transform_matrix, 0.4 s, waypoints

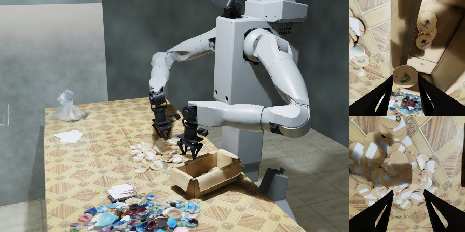R 430 -59 108, -13 6 -99, -3 100 6, 65. L 405 232 128, 2 -4 -100, -46 89 -5, 52. Camera 1023 1691 894, -33 -88 -34, -94 35 0
right matrix: -0.991 -0.032 -0.133 0.430 -0.041 0.997 0.059 -0.059 0.131 0.064 -0.989 0.108; gripper: 0.065
left matrix: -0.889 -0.458 0.018 0.405 -0.459 0.888 -0.043 0.232 0.004 -0.046 -0.999 0.128; gripper: 0.052

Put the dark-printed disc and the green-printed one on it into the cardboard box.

right matrix: -0.989 -0.023 -0.144 0.422 -0.031 0.998 0.054 -0.055 0.142 0.058 -0.988 0.068; gripper: 0.066
left matrix: -0.964 -0.266 0.001 0.391 -0.266 0.964 -0.011 0.298 0.002 -0.010 -1.000 0.121; gripper: 0.042
